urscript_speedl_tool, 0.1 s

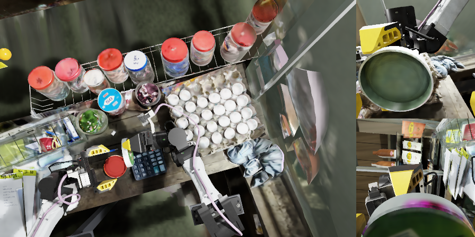R -163 984 -43, -99 1 -15, 1 100 0, 91. L -223 967 -112, 97 -5 23, 24 10 -97, 94. Camera 1235, 0 100 5, 100 0 0

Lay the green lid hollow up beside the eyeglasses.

speedl(in_tool([-0.002, 0.001, 0.015, 0.00, 0.00, 0.00]), a=5) # right
rq_move(118) # right
speedl(in_tool([0.024, 0.004, 0.020, -0.15, 0.00, 0.03]), a=5) # left
rq_move(0) # left
